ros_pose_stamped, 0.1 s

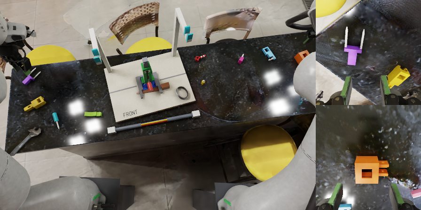R 632 -624 84, 0 1 -100, -93 -37 0, 68. L 488 590 101, -24 6 -97, -38 -92 3, 41. Camera 75 5 917, 32 2 -95, 4 -100 -1
right_pose: {position: {x: 0.6317, y: -0.6238, z: 0.0840}, orientation: {x: -0.828, y: 0.560, z: 0.003, w: 0.003}}
right_gripper: {position: 0.0682}
left_pose: {position: {x: 0.4876, y: 0.5904, z: 0.1007}, orientation: {x: -0.972, y: 0.196, z: 0.126, w: 0.008}}
left_gripper: {position: 0.0411}

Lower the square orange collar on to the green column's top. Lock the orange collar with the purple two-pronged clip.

right_pose: {position: {x: 0.6311, y: -0.6233, z: 0.0852}, orientation: {x: -0.828, y: 0.560, z: 0.003, w: 0.002}}
right_gripper: {position: 0.0678}
left_pose: {position: {x: 0.4911, y: 0.6022, z: 0.0839}, orientation: {x: -0.957, y: 0.263, z: 0.122, w: 0.026}}
left_gripper: {position: 0.0412}
